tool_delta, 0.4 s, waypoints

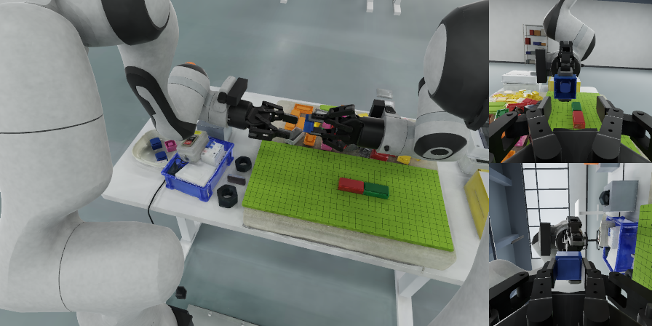R 177 512 599, -97 2 25, 1 100 -2, 30. L 114 522 604, 95 6 -30, -30 -7 -95, 56. Camera 679, 0 74 68, 100 0 0

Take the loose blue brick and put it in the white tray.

R506502499502501498470 L509483497504507507500
